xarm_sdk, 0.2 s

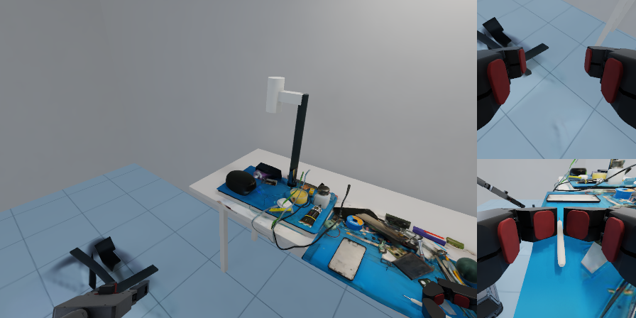R 491 -480 28, 59 76 -25, 79 -62 -1, 2. L 708 413 -242, 74 0 -67, 0 -100 -1, 106. Base. Camera 128 0 614, 90 -1 -44, -1 -100 2
right.set_servo_cartesian([490.6, -479.5, 28.0, -178.9, -75.3, 50.9])
right.set_gripper_position(13)
left.set_servo_cartesian([707.9, 413.0, -242.3, -179.5, -48.1, -0.5])
left.set_gripper_position(850)
base.move(0.0, 0.0, 0.0)

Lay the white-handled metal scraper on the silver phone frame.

right.set_servo_cartesian([490.3, -478.7, 40.7, -178.6, -75.3, 50.6])
right.set_gripper_position(0)
left.set_servo_cartesian([707.9, 412.9, -242.4, -179.6, -48.2, -0.5])
